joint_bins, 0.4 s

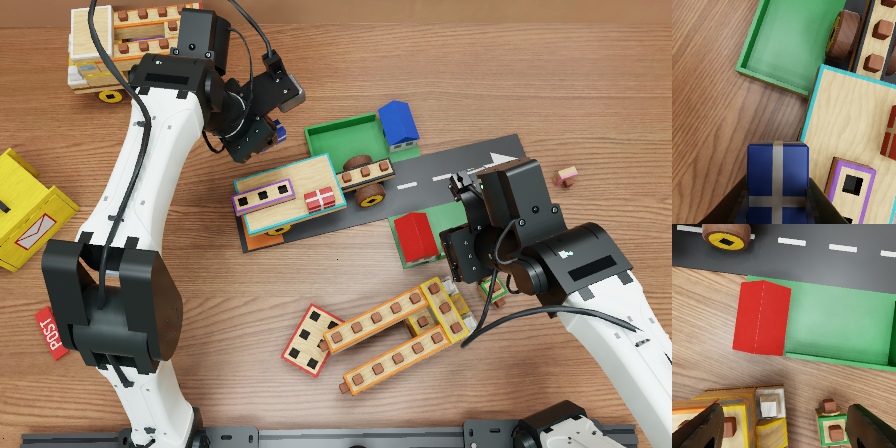R joints 21 72 58 -53 -1 0, 268 -147 170, 39 16 -91, 35 -94 -1, 61. L joints -7 115 103 -61 20 47, 436 130 164, 23 -38 -90, -85 -53 2, 25. Camera 31 40 899, 34 -1 -94, -2 -100 0

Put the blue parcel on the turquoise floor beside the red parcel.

128 128 128 128 128 128 167 119 137 100 163 136 142 0
